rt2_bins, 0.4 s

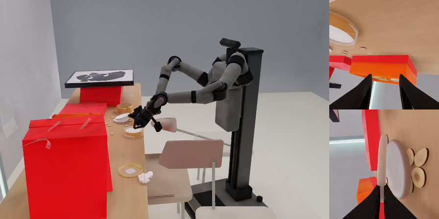R 550 -286 45, 75 -61 -25, -19 16 -97, 4. L 599 94 132, 44 -51 -74, 62 77 -16, 35. Camera 992 1643 804, -32 -88 -34, -94 34 0

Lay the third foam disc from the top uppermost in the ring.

0 127 129 142 128 128 128 245 128 128 128 128 128 128 152
